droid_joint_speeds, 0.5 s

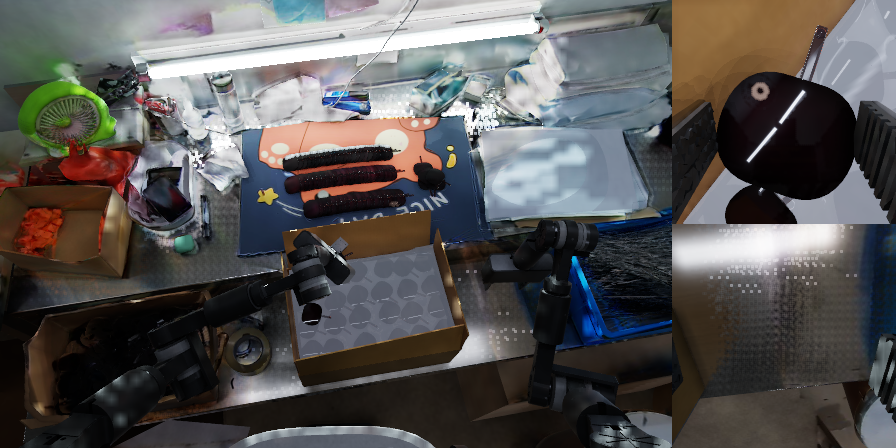R joints -70 75 101 -108 13 130 -7, 476 -436 173, 0 0 -100, -1 -100 0, 80. L joints -125 -102 158 -91 -13 95 -28, 536 -11 221, 36 -22 -91, -70 -71 -10, 58. Camera 53 -19 1314, 47 0 -88, -2 -100 -2

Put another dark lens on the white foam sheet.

[0.00, 0.00, 0.00, 0.00, 0.00, 0.00, 0.00, 0.00, 0.41, -0.16, -0.07, -0.03, 0.62, 0.17, -0.21, 0.38]
